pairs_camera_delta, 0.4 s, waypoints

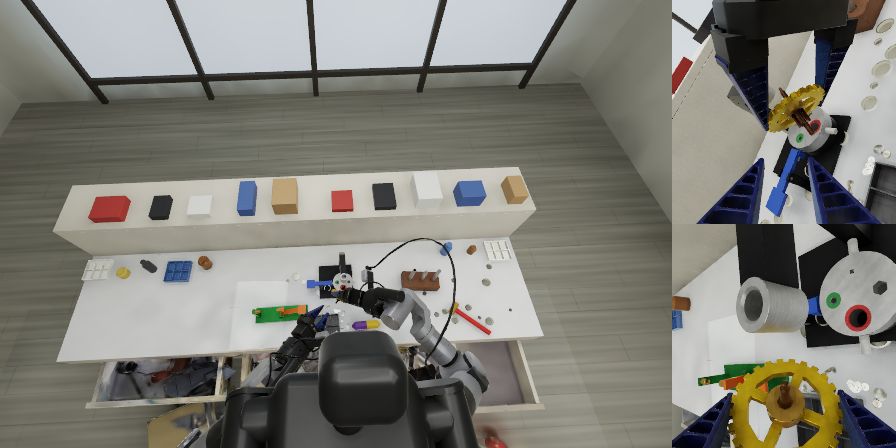R 18 267 1190, -62 -3 79, 73 35 59, 76. L -40 310 1131, 55 -54 64, 44 84 33, 34. Camera 1317, 0 -49 -87

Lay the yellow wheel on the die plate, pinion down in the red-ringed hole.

R: position x=+18 y=+6 z=+26 rotation rx=+20.5 ry=+5.6 rz=-12.5 grip=-40 | L: position x=+0 y=+0 z=+0 rotation rx=+0.0 ry=-0.1 rz=+0.0 grip=+1
